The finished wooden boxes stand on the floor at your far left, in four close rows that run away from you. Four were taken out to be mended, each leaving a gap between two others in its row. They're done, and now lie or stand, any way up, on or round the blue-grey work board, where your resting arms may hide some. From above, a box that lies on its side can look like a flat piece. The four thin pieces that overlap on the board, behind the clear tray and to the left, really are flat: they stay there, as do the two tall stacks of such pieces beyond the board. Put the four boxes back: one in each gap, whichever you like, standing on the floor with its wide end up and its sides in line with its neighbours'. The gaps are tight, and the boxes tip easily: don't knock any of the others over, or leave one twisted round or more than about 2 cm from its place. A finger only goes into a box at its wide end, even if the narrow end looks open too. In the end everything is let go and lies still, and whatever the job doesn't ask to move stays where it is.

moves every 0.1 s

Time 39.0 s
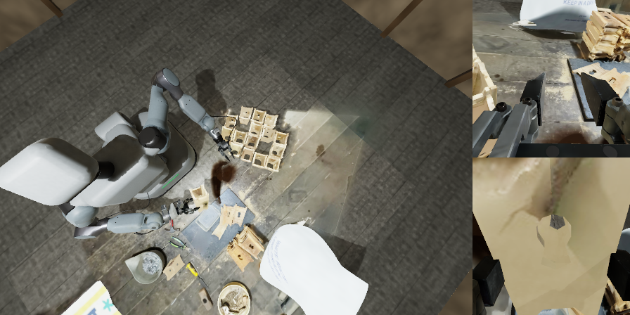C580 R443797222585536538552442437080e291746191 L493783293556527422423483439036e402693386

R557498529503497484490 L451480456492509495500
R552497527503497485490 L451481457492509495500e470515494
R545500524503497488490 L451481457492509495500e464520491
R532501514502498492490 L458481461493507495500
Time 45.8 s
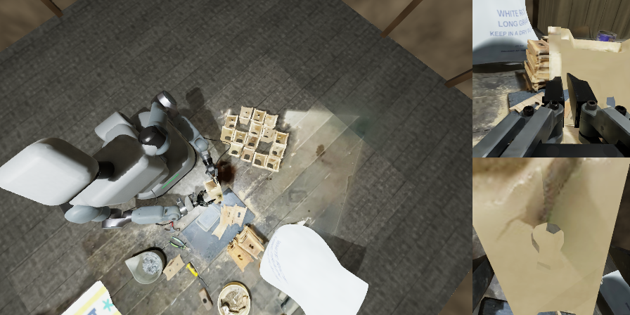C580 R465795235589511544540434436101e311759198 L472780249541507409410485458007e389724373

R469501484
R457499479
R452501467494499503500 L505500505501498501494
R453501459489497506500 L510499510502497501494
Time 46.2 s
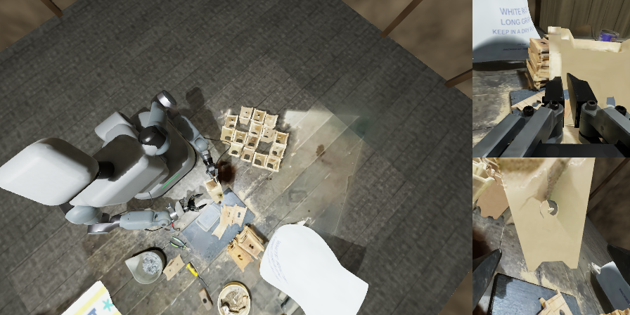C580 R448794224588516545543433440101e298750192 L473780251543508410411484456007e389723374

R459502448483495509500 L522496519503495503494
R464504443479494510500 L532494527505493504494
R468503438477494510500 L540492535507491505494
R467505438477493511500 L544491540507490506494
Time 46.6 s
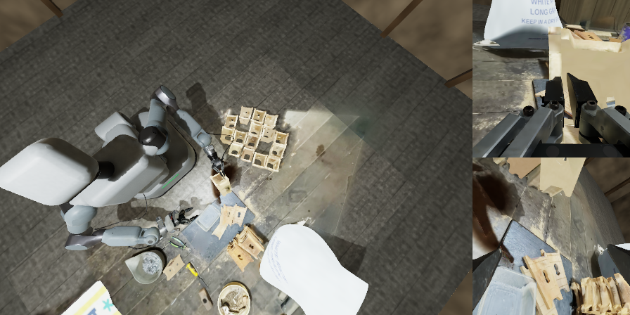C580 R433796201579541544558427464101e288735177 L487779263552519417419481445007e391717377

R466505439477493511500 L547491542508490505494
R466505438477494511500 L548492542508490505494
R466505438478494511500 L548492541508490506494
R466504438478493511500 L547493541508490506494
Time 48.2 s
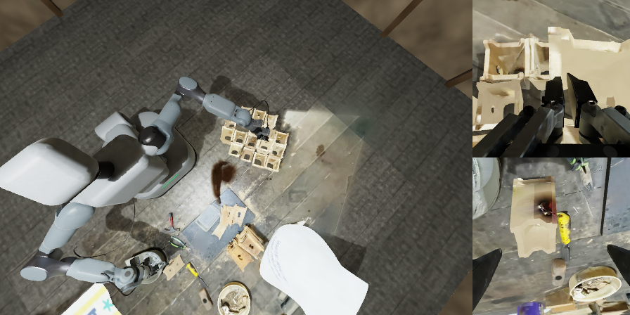C580 R381804105526591469582496557101e283705161 L563780332567570476473494404007e432704381

R492531468493499504500 L524507529505493504494
R499536474497501502500 L518503518503496502494e521482497
R502529481 L508501508e515479500
R498520484e512505494 L503501506
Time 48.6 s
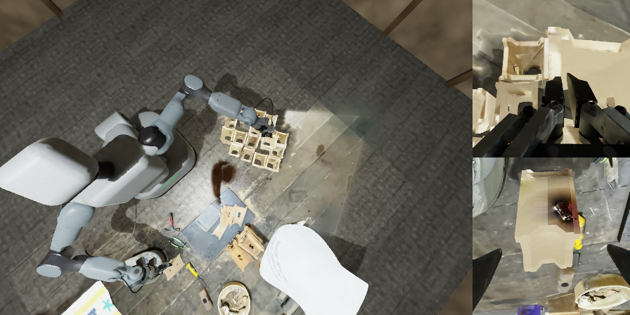C580 R382816098525591466581499558101e288713160 L568782338566573482477496403007e440698380

R497508488e506497494 L500501504
R496502492
R497499494
R497499495 L501499501
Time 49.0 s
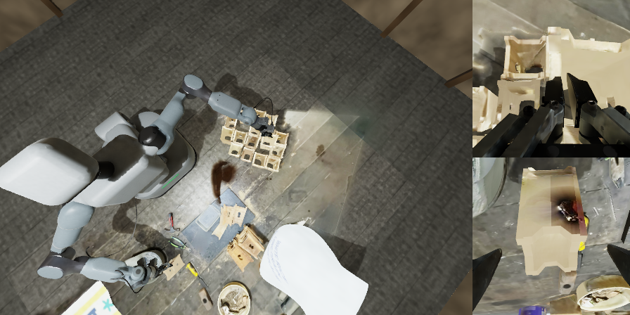C580 R382818097524591466582500558101e290712159 L568782338566573482478497403007e440698380

R497499495 L501499501
R497499495
R497499496 L501499500
R498499497 L501498500
R498499497 L501499500
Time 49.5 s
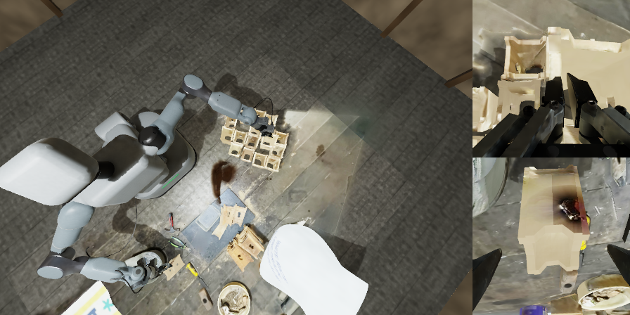C580 R382818096524591465582500557101e290712159 L568782338566573482478497403007e440698380

R498499498
R499499498
hold
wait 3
R501504498 L500507500
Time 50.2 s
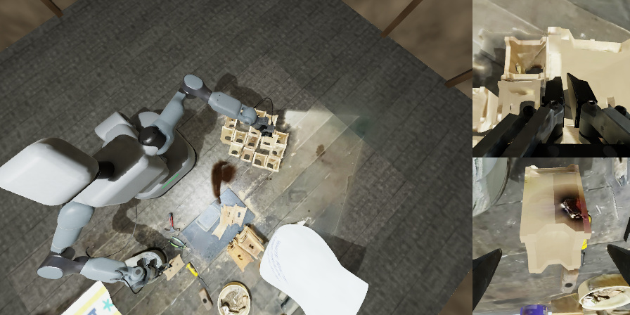C580 R381818096524591465582501557101e290712159 L569782338566573482478497403007e441698380

R503509497499502500500 L499514499
R504511497 L498530499
R502510498 L499541500e518495493
R500510497e507499495 L498549501e522497490
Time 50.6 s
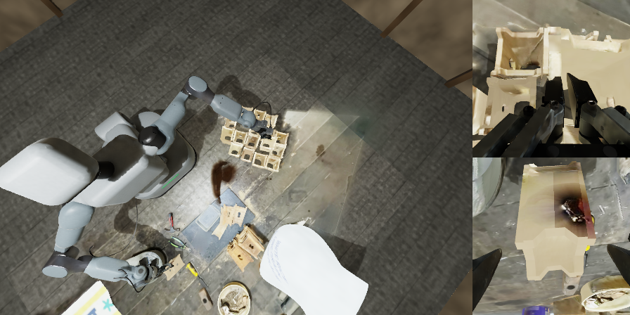C580 R383822095523590464583501556101e292715158 L569794337567572482478496403007e445698377

R502509496e507498494 L498551504
R502509497 L497549503
R502509497 L499544503
R502509497 L500537502
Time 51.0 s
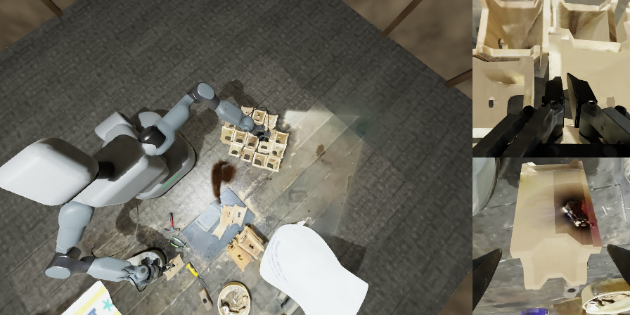C580 R384825093523590464583501556101e295715157 L568813338566573482478497403007e452701373

R502509496 L500531501
R502509496 L501527500
R502509497e508499495 L500526500
R502509497e508498495 L501518500
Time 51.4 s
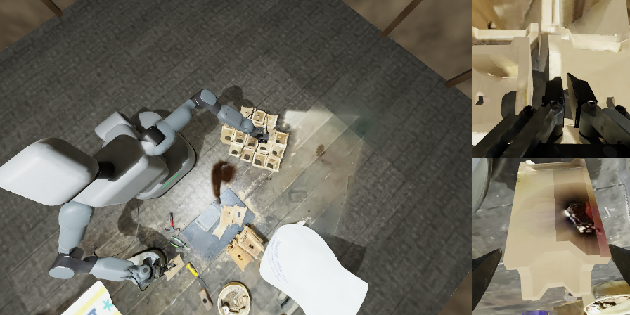C580 R384828092523590464583501556101e297716156 L568823338566573482477497403007e453709369

R502509496 L501512500
R502510496 L501505500
R501509496
R501506498500500500460
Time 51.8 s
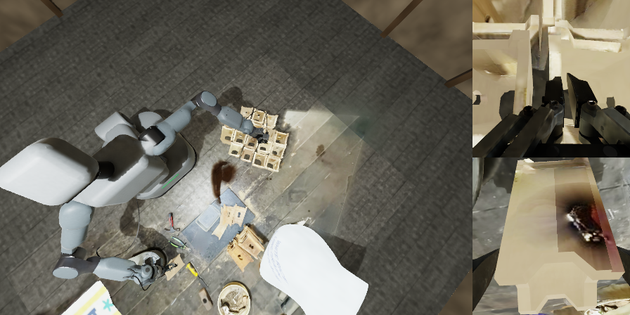C580 R385832091523590464583501556096e300718156 L568826338566573483478497403007e453712368

R500503499500500500460
R501501500500500500460
R501501500500500500460
R500501500500500500460
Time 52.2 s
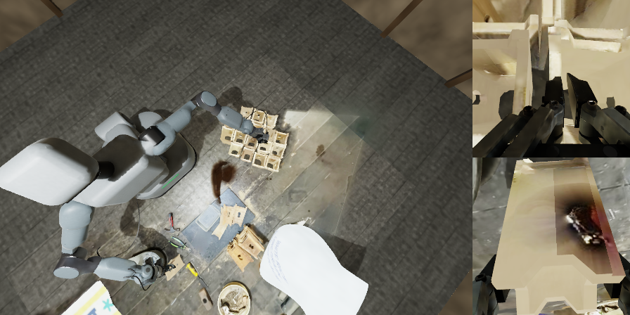C580 R386832090523590464583501556067e301718156 L568826338566573483478497403007e453712368

R500501500500500500460
R500501500500500500460 L500501499
L500503499
L500504500
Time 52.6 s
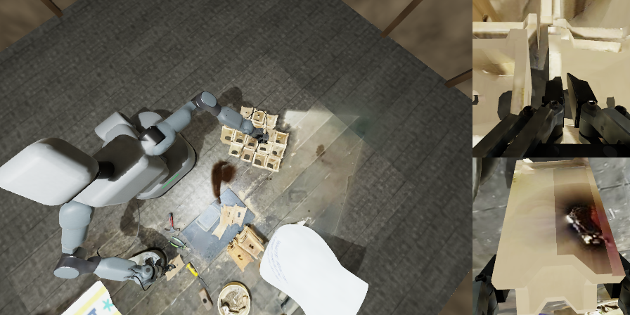C580 R386832090523590464583501556067e301718156 L568827338566573482478497403007e453713368

L500503501
L500503501
L500503500
L499503500
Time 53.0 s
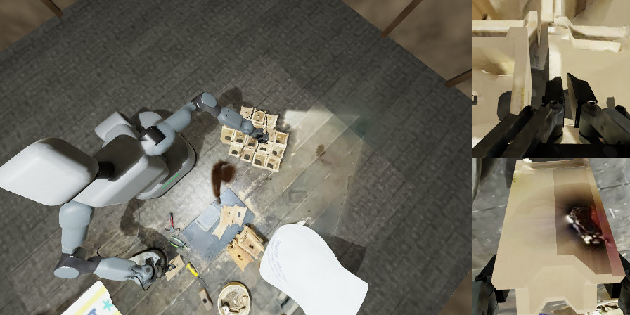C580 R386832090523590464583501556067e301718156 L569828338566573482478497403007e453714367

L499504500
L498505500
L500500500
L500500500
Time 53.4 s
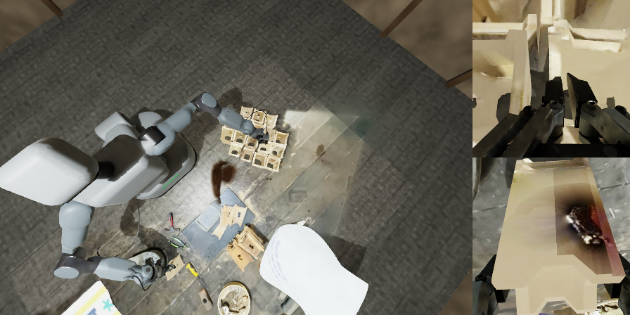C580 R386832090523590464583501556067e301718156 L569828338566573482478496403007e453714367

hold
hold
R499493501 L499500501500500500514
R499485501 L499500501500500500510
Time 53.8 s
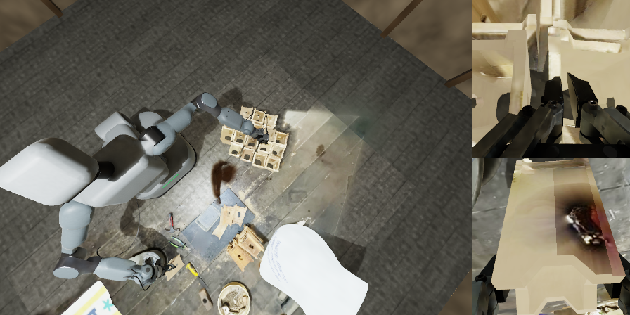C580 R385832091523591464583501556067e300718156 L569828338566573482478496403012e454714367

R505471508503501500490 L499493500500500500508
R512460515506503499490 L499486500
R525456530511506497490 L498472498
R529458543515508497490 L495463496499501501500
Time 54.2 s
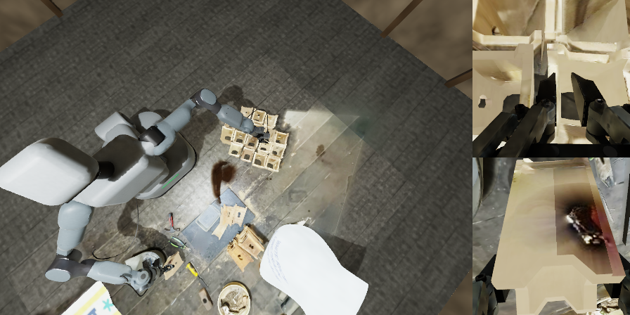C580 R388819101520595475588494548067e298713155 L569819338567572482479496402016e453707370

R532459548515508497490e504487492 L480465483493503503520
R530459546515508497490e506486491 L465472473488505506520
R528459546515508498490 L452478467485506509513
R528459547516509498490 L451476465483505509500e463498519
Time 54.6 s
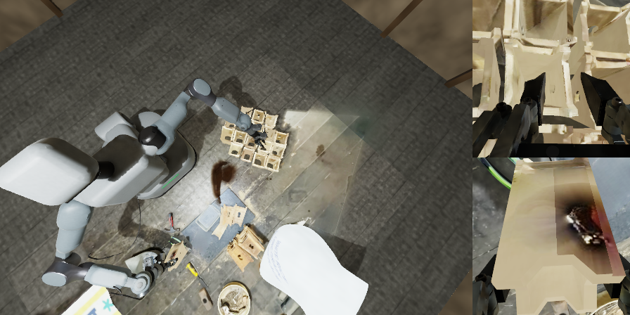C580 R396807119519598494593484534067e300710152 L558808329560573467474479406036e448697376

R532458549517510497490 L450475463482505509500e461503516
R531459549516510497490 L451473462482505508500
R530463550517509497490 L452473461481506508500
R530466553518509497490 L450476462481506509500
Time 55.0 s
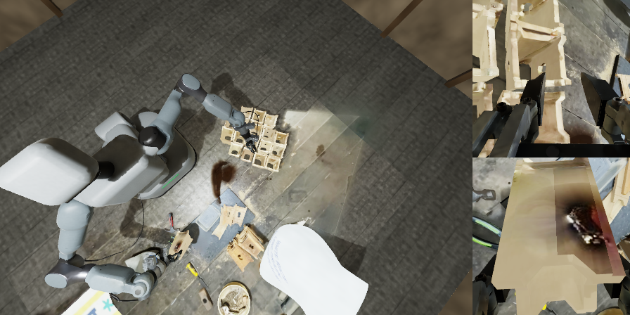C580 R409791144522595520596475511067e305710150 L536796311546566441472448420036e432698382

R530470553518510498490 L450477463482505509500
R530473554518510498490e511499496 L449477462482506509500
R531478556518511497490e510500497 L449478462482506509500
R529482556519511498490 L450479463482505509500e492492503
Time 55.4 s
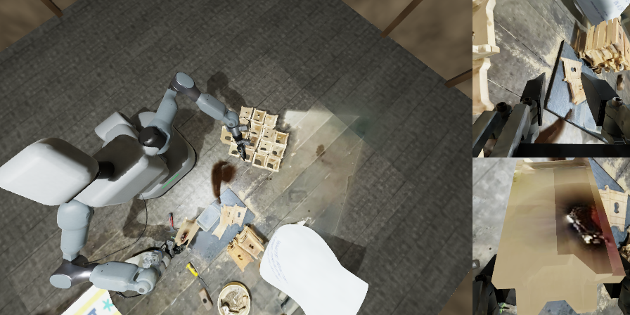C580 R421782167530586541595474486067e309712149 L516786295534552421474425440036e424698384

R529486560520510498490 L447481462482506510500e496492503
R530489560520511498490 L446484462482507510500
R530492562521511498490 L447483462481506510500
R530495563521511497490 L447483462481505510500
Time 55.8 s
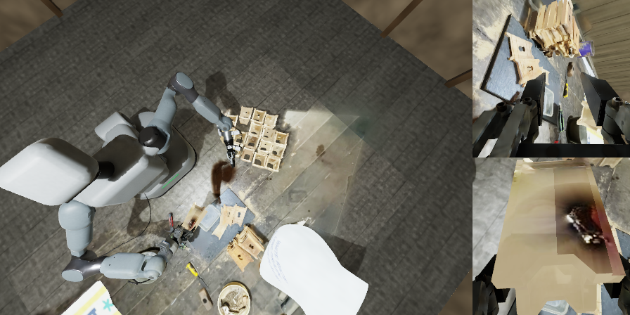C580 R433780192540570559590480463067e313720153 L496778280521531407481408465036e423698384

R529496563521512497490 L447482461481506510500e503504498
R529495564522512498490 L447481461481506510500e508506497
R526495558520510498490 L452485465484506509500
R523495552518509498490 L458486469486505508500
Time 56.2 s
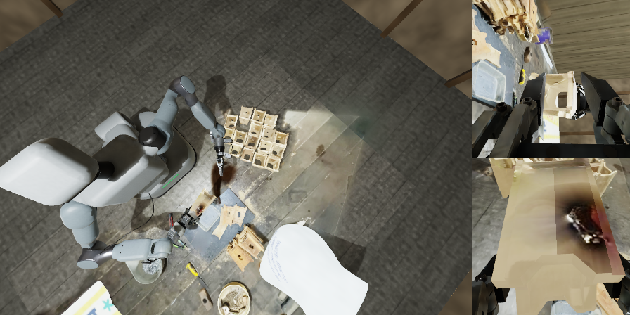C580 R444780217553550569582492443067e315732160 L476771265511508401491401491036e424702383

R516495535512507499490 L471490479490503505500
R510495524508504499490 L481494486493502504500
R506494510504502498490 L491497493497501502500e506501498
R502495504 L496499498e506497500
